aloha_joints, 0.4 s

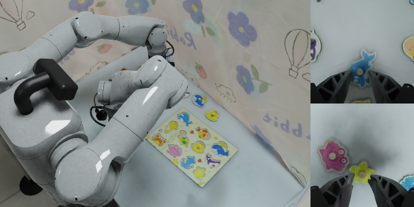R joints 21 -100 -41 -105 60 33 28, 251 78 40, 0 1 -100, 70 71 1, 28. L joints -1 -72 45 -39 -39 -22 -65, 536 197 33, -10 -17 -98, -87 49 0, 27. Camera -77 -540 1112, 39 48 -79, 77 -63 0
[-0.016, -1.253, 0.794, -0.673, -0.688, -0.381, -1.140, 0.34, 0.362, -1.741, -0.724, -1.827, 1.053, 0.569, 0.488, 0.35]

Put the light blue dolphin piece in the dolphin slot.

[0.028, -1.268, 0.785, -0.615, -0.694, -0.398, -1.138, 0.25, 0.362, -1.741, -0.724, -1.827, 1.053, 0.569, 0.488, 0.33]
